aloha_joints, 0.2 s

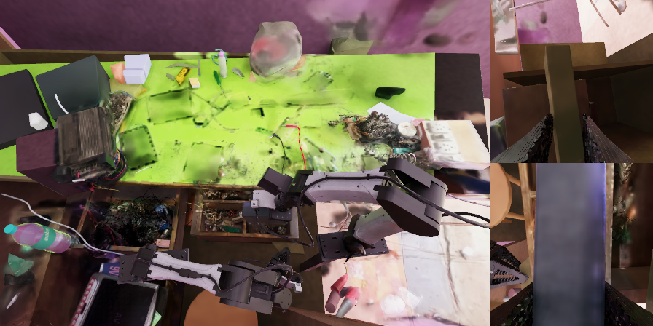R joints 57 87 38 -29 -6 -23, 132 -82 -1, 4 22 -97, 98 -18 0, 49. L joints -108 163 64 59 -63 53, 15 -121 -158, 74 -60 -31, -24 20 -95, 28. Camera -111 24 839, 46 -3 -89, -10 -99 -2
[-1.892, 2.848, 1.112, 1.027, -1.105, 0.922, 0.30, 0.987, 1.516, 0.665, -0.505, -0.101, -0.404, 0.52]

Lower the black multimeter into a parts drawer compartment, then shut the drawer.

[-1.892, 2.854, 1.111, 1.032, -1.113, 0.919, 0.00, 1.002, 1.574, 0.655, -0.455, -0.100, -0.398, 0.08]
